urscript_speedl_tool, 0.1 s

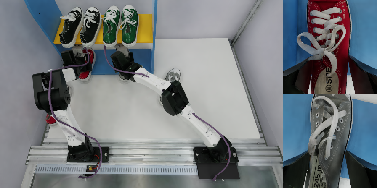R -129 804 634, -18 49 85, 98 -2 22, 66. L -369 802 631, 1 55 84, 100 0 -1, 66. Camera 859, -2 88 47, 100 3 0

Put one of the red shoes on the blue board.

speedl(in_tool([0.008, 0.002, 0.000, 0.00, 0.00, 0.00]), a=5) # right
rq_move(0) # right
speedl(in_tool([0.033, 0.000, 0.001, 0.01, 0.07, 0.01]), a=5) # left
rq_move(7) # left
